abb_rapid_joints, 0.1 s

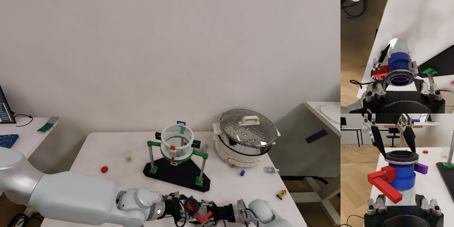R joints -56 53 1 70 20 22 -67, 362 -87 17, 7 94 -33, 100 -8 0, 63. L joints -13 -55 89 -114 104 -14 21, 359 -80 115, 28 -65 -71, 92 40 0, 62. Camera 100 -9 833, 76 2 -65, 2 -100 -1
T_ROB_R: MoveAbsJ [-56.1,53.1,0.9,70.0,19.9,22.1,-66.7], vmax, fine, tool0;
T_ROB_R: g_MoveTo 62.9;
T_ROB_L: MoveAbsJ [-13.4,-54.6,89.5,-114.3,103.5,-14.3,20.7], vmax, fine, tool0;
T_ROB_L: g_MoveTo 61.7;

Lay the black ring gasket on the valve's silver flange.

T_ROB_R: g_MoveTo 22.5;
T_ROB_L: g_MoveTo 26.6;
